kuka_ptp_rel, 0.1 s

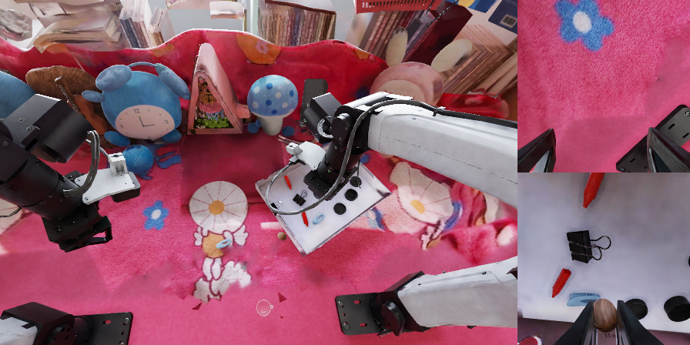R joints 23 92 64 -63 0 -17, 249 -204 71, -2 0 -100, 64 -77 -1, 18. L joints -19 73 62 -80 0 36, 182 246 134, -2 0 -100, -82 -57 1, 69. Camera 35 -26 547, 50 -7 -86, -7 -100 4

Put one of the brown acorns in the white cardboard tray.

R: PTP_REL {A1 -0.12, A2 0.75, A3 -1.79, A4 2.64, A5 -0.05, A6 -0.24}
R: GRIP(0.0)
L: GRIP(69.9)
